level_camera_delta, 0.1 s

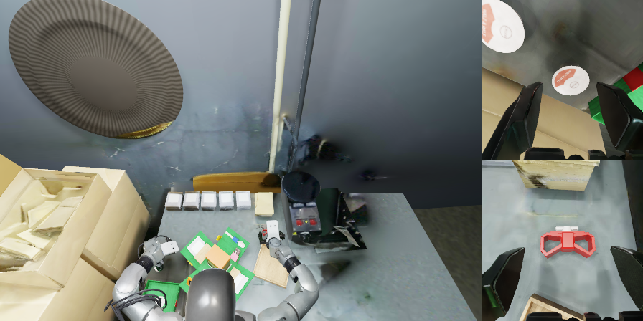R 148 1025 448, -3 70 72, 100 -1 4, 81. L -344 1026 308, -8 100 -6, 51 -1 -86, 49. Camera 1071, 1 75 66, 100 -1 0

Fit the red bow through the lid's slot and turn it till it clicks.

R500500500500500500501 L499495498501505501495
